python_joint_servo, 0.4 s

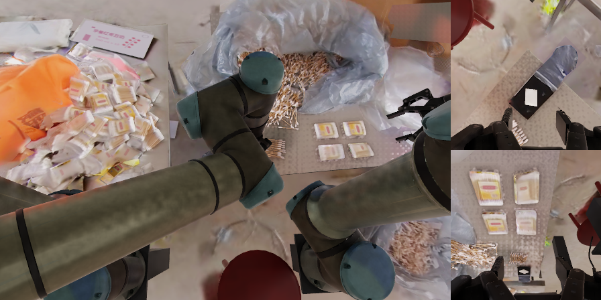R joints 29 -85 106 -75 -73 -158, 345 -487 183, -2 64 -77, -100 -4 0, 66. L joints 27 -83 113 -120 -91 -16, 336 -75 129, -1 0 -100, 73 68 -1, 56. Camera 79 5 762, 35 -3 -94, -4 -100 2
right.servo_j([0.499, -1.478, 1.857, -1.314, -1.273, -2.764])
right.gripper.move(0.066)
left.servo_j([0.468, -1.457, 1.976, -2.099, -1.586, -0.272])
left.gripper.move(0.056)

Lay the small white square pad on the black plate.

left.servo_j([0.469, -1.480, 1.946, -2.048, -1.585, -0.271])
